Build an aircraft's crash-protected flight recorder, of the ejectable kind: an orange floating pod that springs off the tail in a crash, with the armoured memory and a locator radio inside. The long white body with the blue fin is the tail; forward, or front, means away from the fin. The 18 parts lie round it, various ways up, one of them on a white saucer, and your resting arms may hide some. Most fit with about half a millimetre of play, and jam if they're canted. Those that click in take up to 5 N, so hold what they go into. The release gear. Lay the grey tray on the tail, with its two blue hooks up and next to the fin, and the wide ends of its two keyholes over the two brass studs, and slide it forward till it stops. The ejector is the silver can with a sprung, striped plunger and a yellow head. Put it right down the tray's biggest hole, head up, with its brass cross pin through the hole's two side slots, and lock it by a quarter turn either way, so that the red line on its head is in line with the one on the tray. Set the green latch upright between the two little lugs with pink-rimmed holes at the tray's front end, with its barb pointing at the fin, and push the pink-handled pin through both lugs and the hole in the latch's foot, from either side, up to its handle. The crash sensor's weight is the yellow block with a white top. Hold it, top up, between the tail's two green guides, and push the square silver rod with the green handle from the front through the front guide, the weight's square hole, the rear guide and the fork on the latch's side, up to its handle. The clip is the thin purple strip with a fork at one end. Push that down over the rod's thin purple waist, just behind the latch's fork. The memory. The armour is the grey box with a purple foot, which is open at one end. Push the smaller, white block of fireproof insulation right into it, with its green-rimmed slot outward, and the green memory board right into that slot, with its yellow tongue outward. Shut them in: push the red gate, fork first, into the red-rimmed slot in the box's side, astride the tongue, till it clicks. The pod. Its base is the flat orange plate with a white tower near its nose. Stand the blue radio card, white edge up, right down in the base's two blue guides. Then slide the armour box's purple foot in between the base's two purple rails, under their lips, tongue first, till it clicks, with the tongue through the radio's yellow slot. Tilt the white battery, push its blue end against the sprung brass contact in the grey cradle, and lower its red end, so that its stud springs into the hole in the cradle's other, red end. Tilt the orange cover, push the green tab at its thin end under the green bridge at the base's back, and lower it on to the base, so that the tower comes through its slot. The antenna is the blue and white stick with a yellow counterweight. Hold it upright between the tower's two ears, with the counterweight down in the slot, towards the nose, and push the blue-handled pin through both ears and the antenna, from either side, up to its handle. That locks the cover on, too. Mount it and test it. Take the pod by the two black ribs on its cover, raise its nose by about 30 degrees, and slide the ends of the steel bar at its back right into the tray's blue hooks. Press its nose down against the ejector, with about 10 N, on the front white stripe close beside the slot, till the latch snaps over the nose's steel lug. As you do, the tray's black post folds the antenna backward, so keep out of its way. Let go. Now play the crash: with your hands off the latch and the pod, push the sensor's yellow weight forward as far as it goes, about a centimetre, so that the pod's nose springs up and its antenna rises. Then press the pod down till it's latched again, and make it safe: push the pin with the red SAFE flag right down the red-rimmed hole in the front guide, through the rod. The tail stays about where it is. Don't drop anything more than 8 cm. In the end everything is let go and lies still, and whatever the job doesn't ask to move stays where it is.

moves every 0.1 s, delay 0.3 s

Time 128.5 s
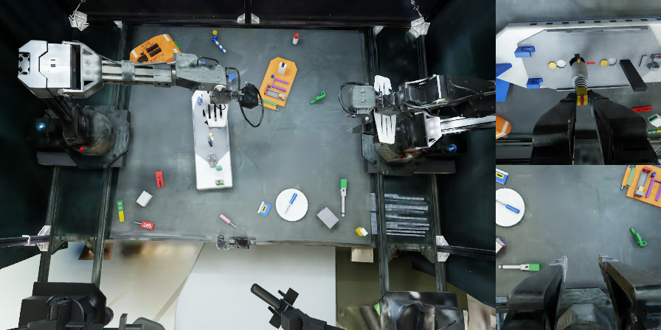C579 R561684309453589500502501600033 L470715326480598498507500400011

L497506500
L497505500
L497504500
L497504500
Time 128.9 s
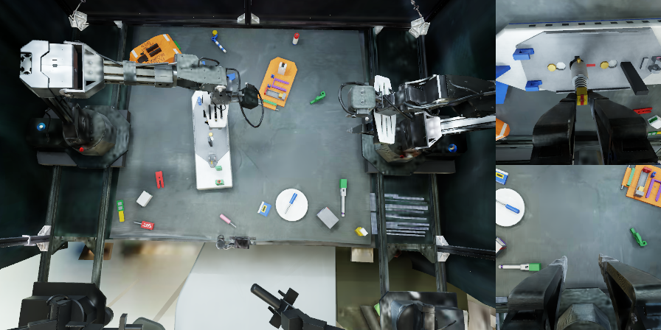C579 R561684309453589500502501600033 L470717326480598498507500400011

L497504500
L497504500
L497504500
L497504500
L497504500
L497504500
L497503500
L497503500
L498503500
L498502500
L498502500
L498502500
L498502500
L498502500
L499502500
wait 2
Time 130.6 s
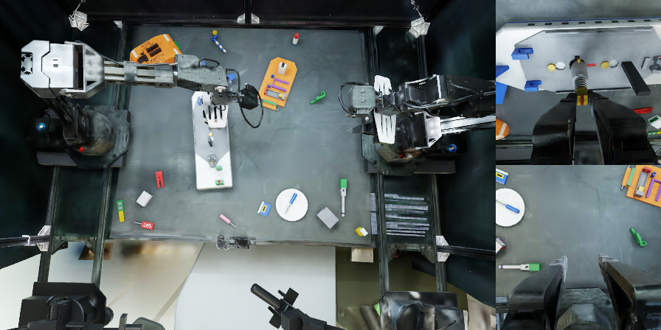C579 R561684309453589500502501600033 L469717326479598498507499400011

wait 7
L499501501
L499502500
hold
hold
hold
L500499500
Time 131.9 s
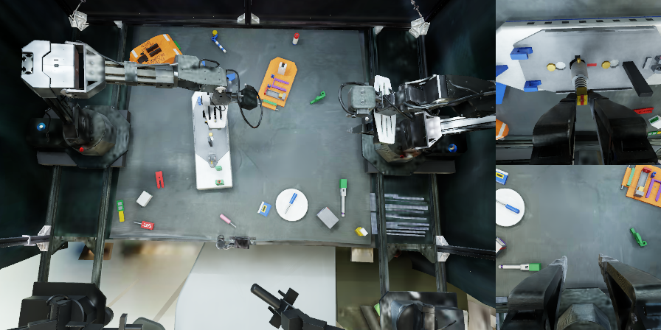C579 R561684309453589500502501600033 L469718326479598498508499400011

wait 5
L500501500
L500503500
L500505500
L501506500
L500506500
L500506500
L500506500
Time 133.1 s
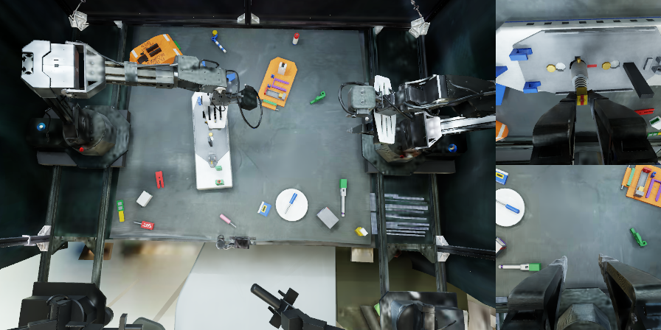C579 R561684309453589500502501600033 L469719326479598498508499400011

L500508500
L499512500
L499515499
L499517500
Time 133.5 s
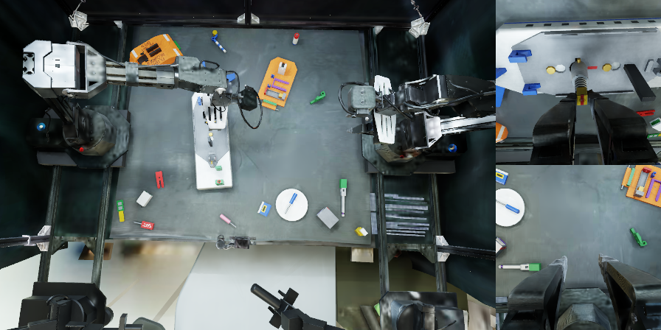C579 R561684309453589500502501600033 L469720326479598498508499400011

L499518500
L499518500
L498514500
L498514500
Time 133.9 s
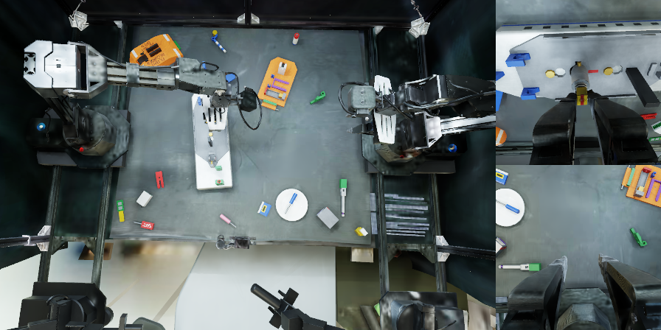C579 R561684309453589500502501600033 L469722326480598498508499400011

L498515500
L498517500
L500500500500500500490
L500500500
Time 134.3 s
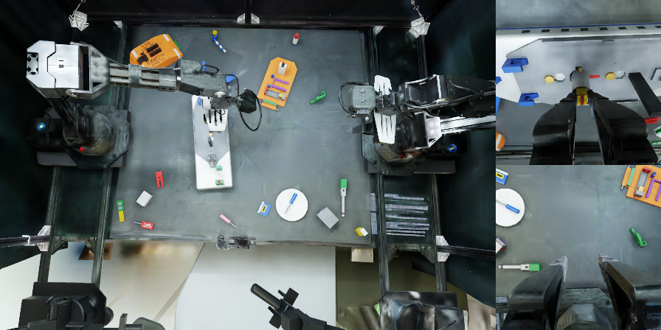C579 R561684309453589500502501600033 L469725326480598498508499400011

L499501500
hold
L499500500
L499500500
L500499500
L500499500
hold
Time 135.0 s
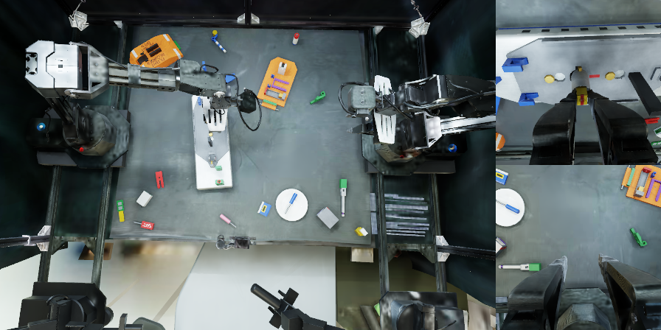C579 R561684309453589500502501600033 L469725326480598498508499400011

hold
hold
hold
hold
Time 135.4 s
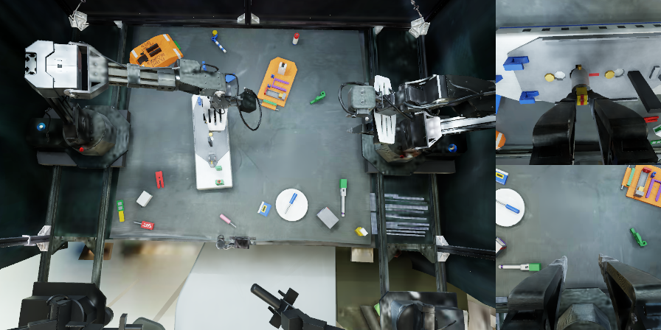C579 R561684309453589500502501600033 L469724326480598498508499400011

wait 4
L500505500
L500508501500500502490
L500509501500500503490
L500512501
L499513501
L499512501
L499511501
L500511501
L500512501
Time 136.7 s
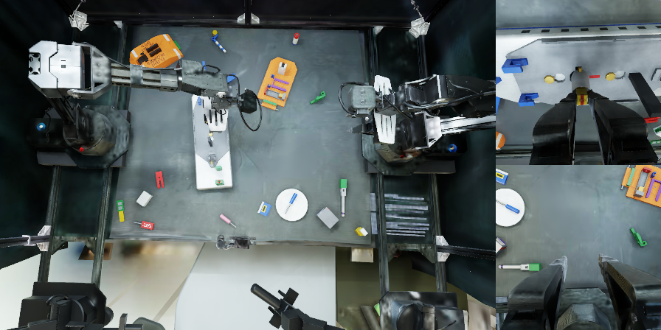C579 R561684309453589500502501600033 L469725326479598498508499400011

L500512501
L500500500500500500490
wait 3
L500504500
L500507500
L499510501500499500490
L499512501
L499513501
L500512501
L500512501
L499514501
L500513501
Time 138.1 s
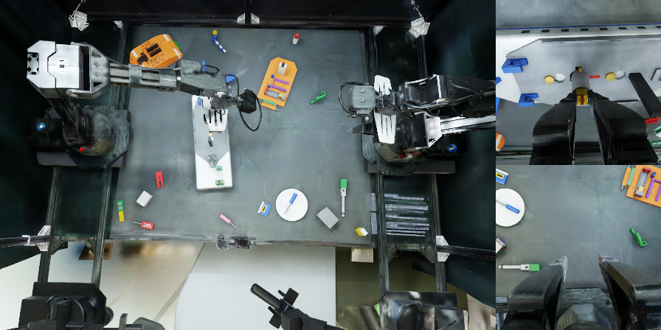C579 R561684309453588500502501600033 L469725326480598498508499400011

L500513501
L500500500500500500490
hold
L499502500
L499502500
L499502500
L499503500
L498504500501499500490
L498504500502499499490
L497505500
L497505500
L497505500500500499490
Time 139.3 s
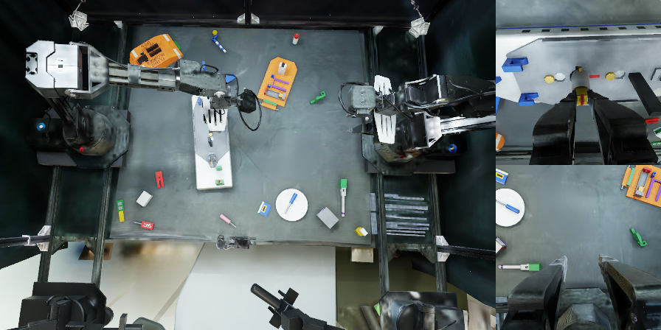C579 R561684309453588500502501600033 L469725326481598498508500400011

L497505501
L498505501499500499490
L498506501
L498506501498500501490
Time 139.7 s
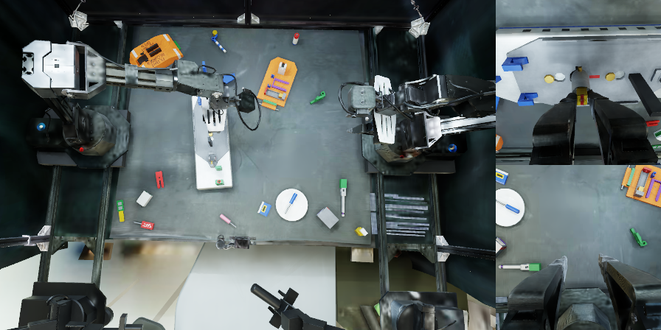C579 R561684309453588500502501600033 L469725326483599499509500400011

L498506502498500503490
L498506501497500503490
L499507501499500504490
L499507501500500504490
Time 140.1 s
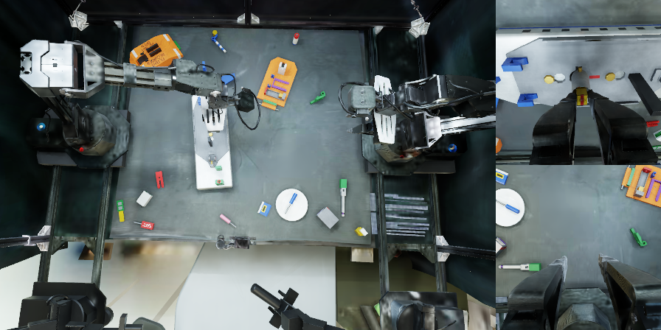C579 R561684309453588500502501600033 L468725326484599497509499400011

L499507501502500504490
L499508500502500504490
L498508500503500502490
L497508500503500499490
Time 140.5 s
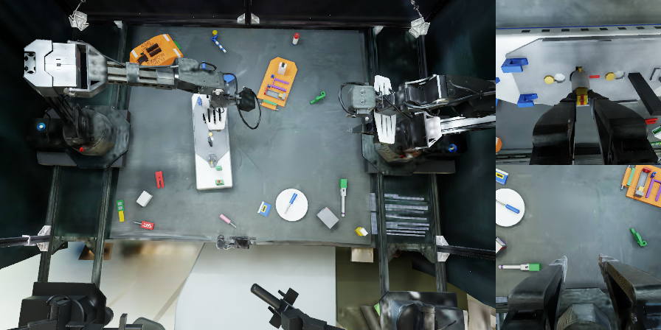C579 R561684309453588500502501600033 L469725326482598496509497400011

L497509500503501498490
L497509500503501497490
L498509500500500500490
L499509501498500503490
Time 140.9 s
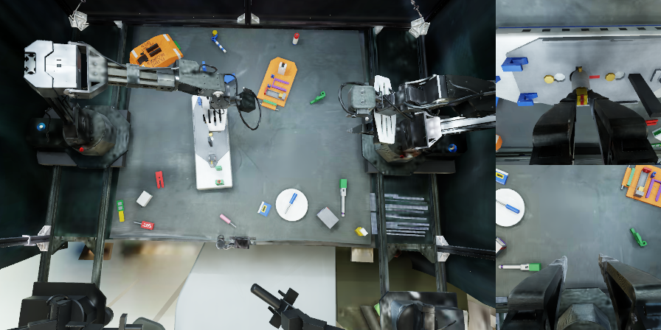C579 R561684309453588500502501600033 L469725326481598498509499400011

L500509501497500505490
L500510502496500506490
L499511501499500503490
L498512500501500500490
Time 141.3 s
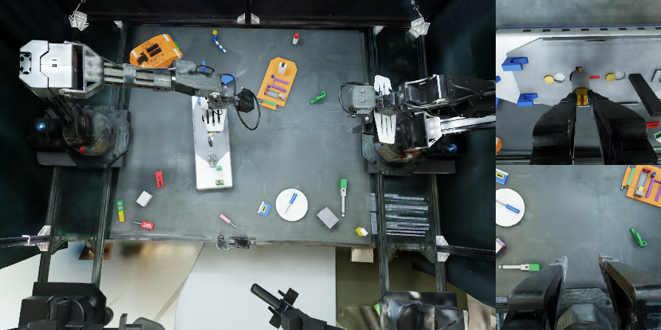C579 R561684309453588500502501600033 L468725326484599498509499400011

L498513500
L498513501
L499514500
L499515500
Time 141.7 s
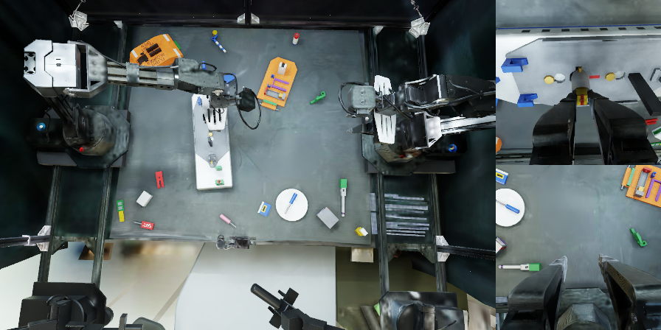C579 R561684309453588500502501600033 L469725326482598496509498400011

L499515500
L499515500
L499513500
L500500500500500500490
hold
L499502500
L499502500
L499503500
L499504500
L498504500501500501490
L498505499502500501490
L498505499503501502490
L498505500501501501490
L497506500
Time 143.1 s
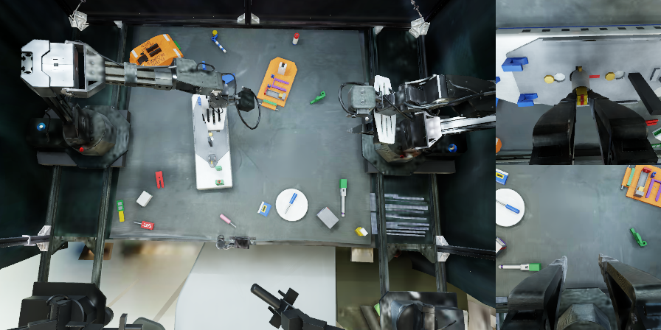C579 R561684309453588500502501600033 L468725326483599497509498400011

L497506501499500499490
L497506501498500499490
L498505501
L498506502498500502490
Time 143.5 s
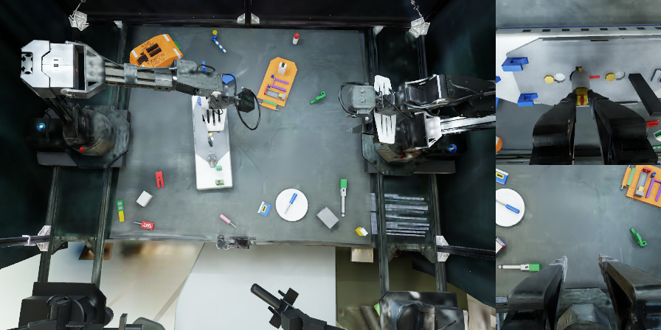C579 R561684309453588500502501600033 L468725326484599498509499400011

L498507502498500503490
L498507501497500503490
L499508501499500504490
L499508501501500504490
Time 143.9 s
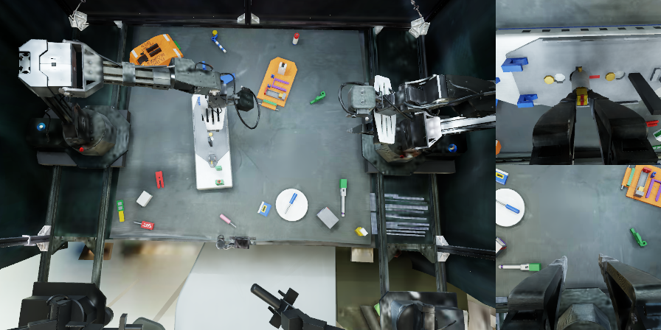C579 R561684309453588500502501600033 L468725326485599496509497400011

L499508500502500504490
L499508500502501504490
L498508500502501502490
L497509500503501500490
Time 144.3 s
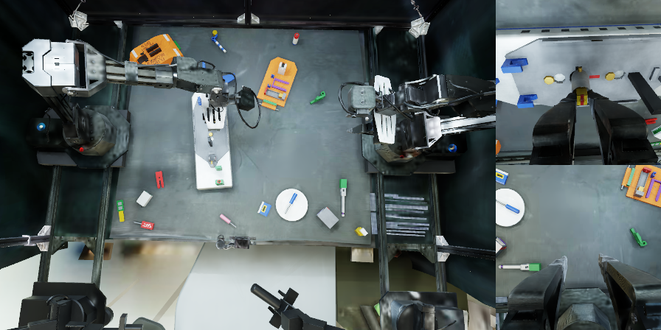C579 R561684309453588500502501600033 L469725326483598494509496400011

L497509500503500498490
L497510500503500497490
L498510500501500500490
L499510501499501503490
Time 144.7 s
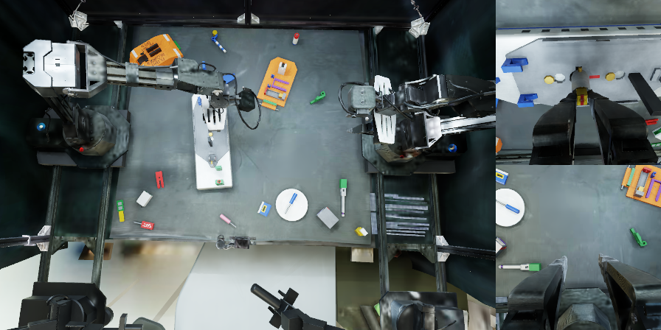C579 R561684309453588500502501600033 L469725326483598497509498400011

L500510502497501505490
L500511502496500506490
L498512501499499504490
L498513500501500501490
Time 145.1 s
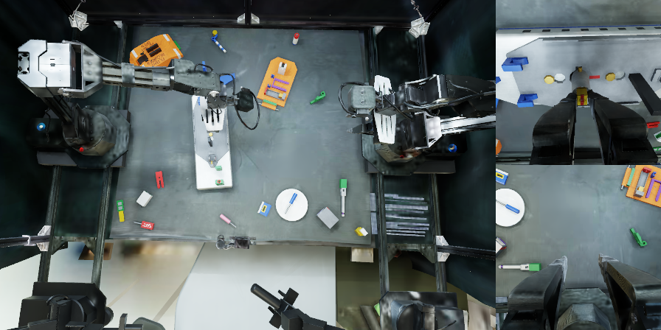C579 R561684309453588500502501600033 L468725326485599497509498400011

L498514500
L498515501
L499515500
L498516500
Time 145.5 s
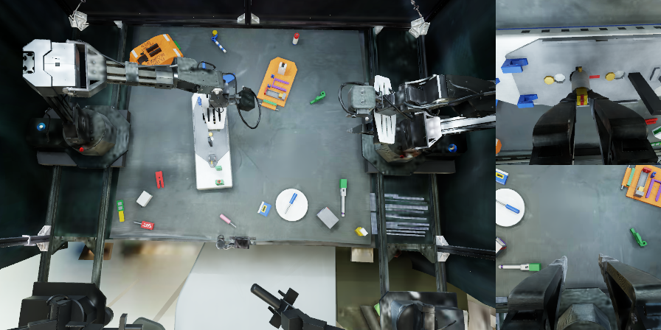C579 R561684309453588500502501600033 L469725326483598495509497400011

L498516500
L498516500
L500500500500500500490
hold
L499502500
L499502500
L499503500501500501490
L499504500503500502490
L498505499504501503490
L498505500505501503490
L498506500502501502490
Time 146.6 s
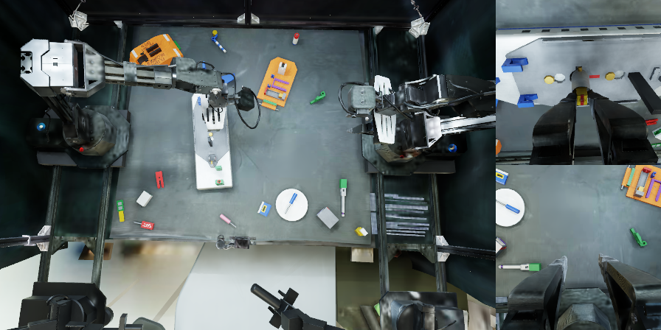C579 R561684309453588500502501600033 L468725326484599496509497400011

L497506501
L497507501499500501490
L496507502498500500490
L497507502
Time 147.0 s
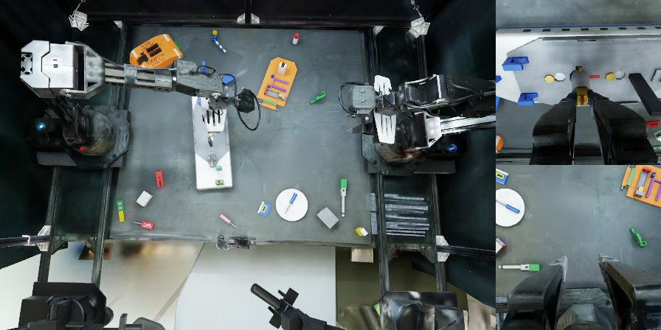C579 R561684309453588500502501600033 L468725326483599499509500400011

L498506501498500502490
L499507502498500503490
L498507502498500504490
L498508501499500504490
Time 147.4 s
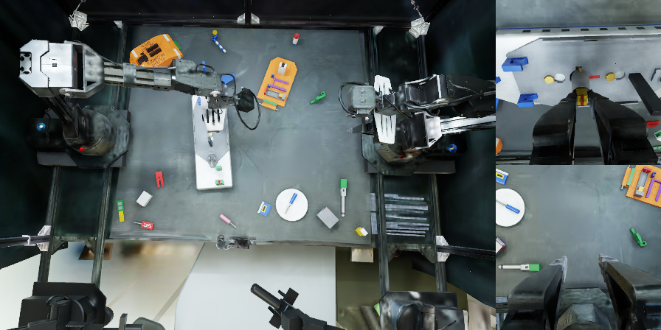C579 R561684309453588500502501600033 L468725326484599497508499400011

L498508501500500504490
L498508501501500504490
L499508501502500504490
L498509500503500502490
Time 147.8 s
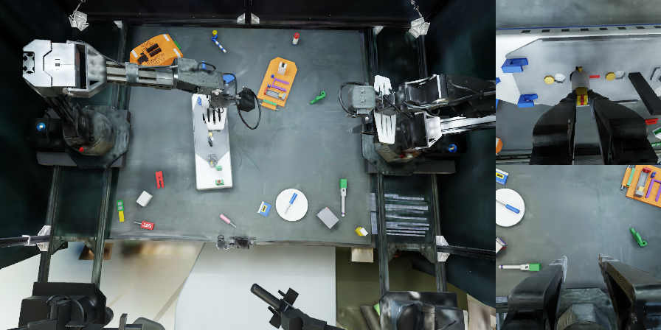C579 R561684309453588500502501600033 L469725326482598496508497400011

L497509500503500500490
L497509500503501499490
L497510500503501498490
L497510501501500500490
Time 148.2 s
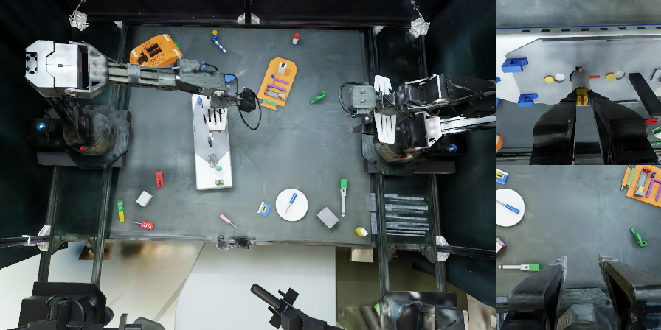C579 R561684309453588500502501600033 L469725326481598497509499400011

L498510502499500503490
L499511502497500505490
L499511502496500506490
L498512502498500503490
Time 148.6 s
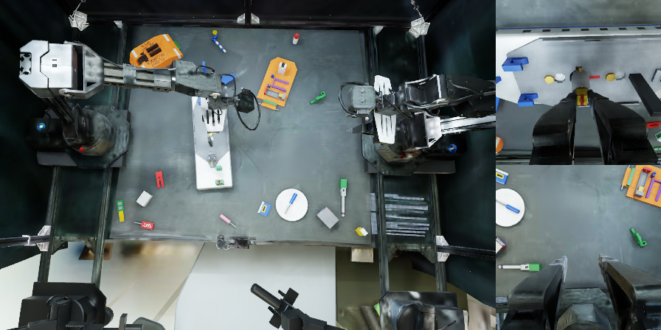C579 R561683309453588500502501600033 L468725326484599499508500400011

L497513501501500501490
L497515500
L498515501
L498516501
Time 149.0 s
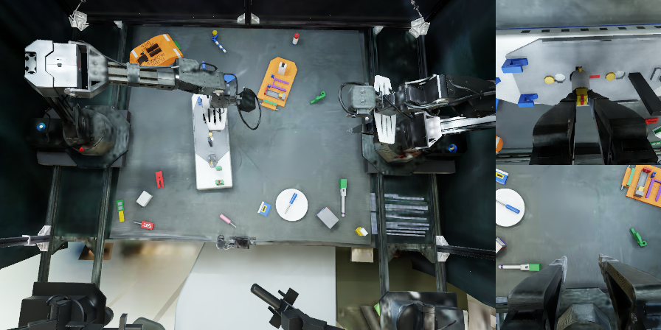C579 R561683309453588500502501600033 L469725326482598496508498400011

L498516501
L498516501
L500500500500500500490
hold
L500502500
L499503500
L499502500
L499500500
L499496500
L499493500
L499490500
L499489500501500501490
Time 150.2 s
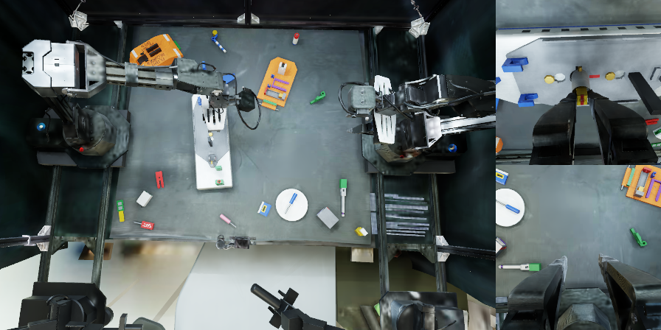C579 R561683309453588500502501600033 L469725326483598496508498400011

L500489500
L501489499
L502489499
L502491500
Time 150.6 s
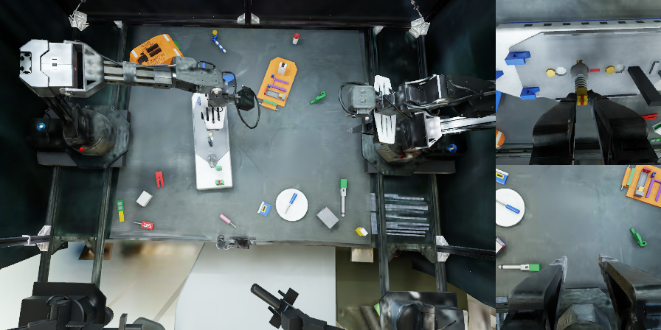C579 R561683309453588500502501600033 L468722326481598497508498400011

L502492500
L502493500
L501493500
L501493500
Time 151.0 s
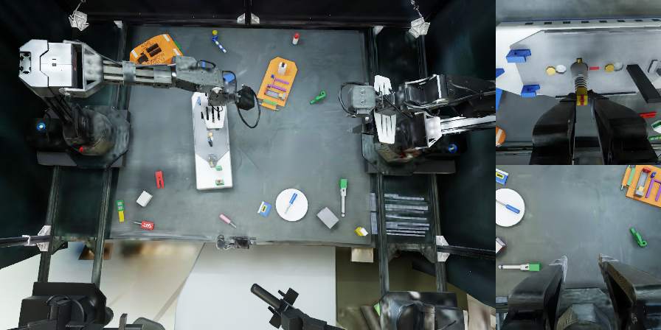C579 R561683309453588500502501600033 L468721326481598497508498400011

L501493500
L502493499
L502493499
L502495499
L502496499
L502496499
L502497500
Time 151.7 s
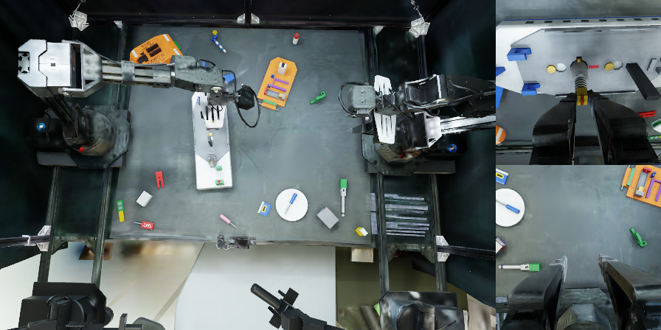C579 R561683309453588500502501600033 L468721326481598497508498400011

L502498499
L502498499
L502498499
L503498499
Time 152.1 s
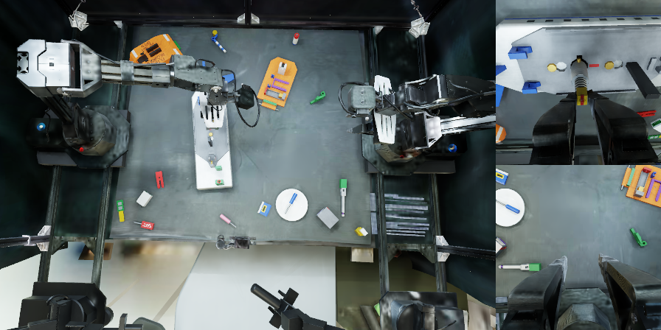C579 R561683309453588500502501600033 L467720326481598497509499400011

L503497498501501499490
L503497498
L503497498501502499490
L504497498
L504499498
L503500498
L503500498
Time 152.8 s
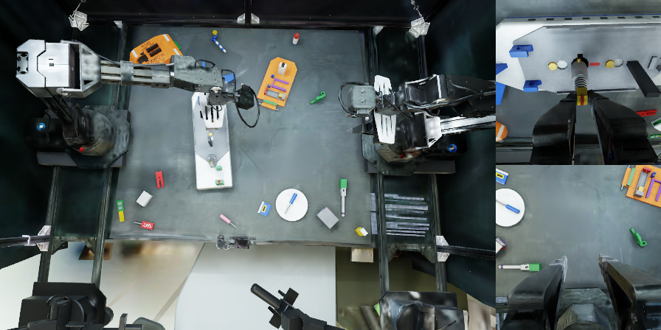C579 R561683309453588500502501600033 L467720326480598498508500400011

L503502498
L503504498
L503505498
L502506498
L501508497
L500509497
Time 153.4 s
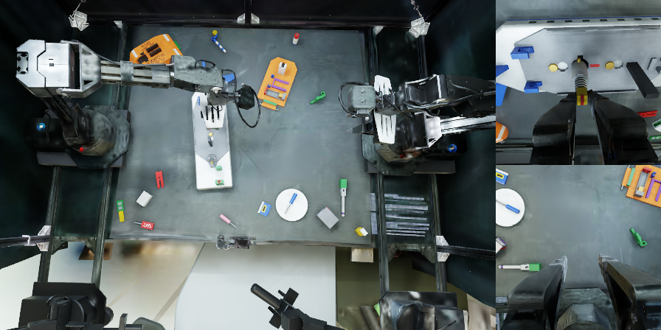C579 R561683309453588500502501600033 L468720327481598499508500400011

L499509497
L498509497
L498509497
L500500500500500500490
